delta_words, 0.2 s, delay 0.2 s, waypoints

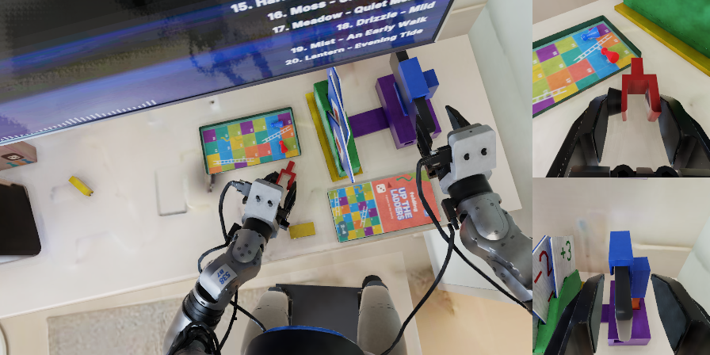R 158 656 202, -26 24 93, 96 -2 28, 38. L -68 832 147, 33 50 80, 92 0 -39, 38. Camera 850, -11 98 18, 99 12 0

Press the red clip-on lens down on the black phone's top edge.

R left 39 up 20 near 14 tipaway 2 ccw 23 tipright 19 close 9 L right 8 up 69 tipaway 15 cw 13 tipleft 2 close 38
